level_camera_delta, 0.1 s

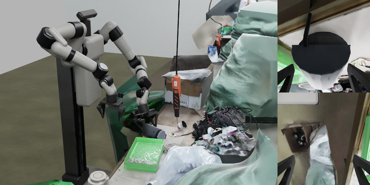R -138 682 1499, -3 100 3, 94 4 -33, 89. L 59 774 1567, 31 90 -30, 69 0 72, 82. Camera 832, 0 34 94, 100 0 0

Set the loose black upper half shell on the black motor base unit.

R500500500500500500499 L501492501500499500501
